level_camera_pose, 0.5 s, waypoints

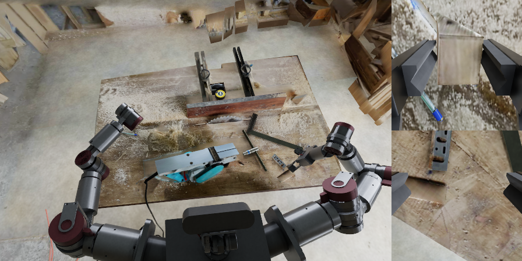R 468 1107 445, -2 96 27, 70 -18 69, 82. L -416 1147 722, -21 89 41, 72 -14 68, 43. Camera 1210, -2 87 49, 100 2 0
R617777361498596527570482569082 L396787431479589541572486568043

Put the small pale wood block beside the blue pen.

L397792430478589541572486568000
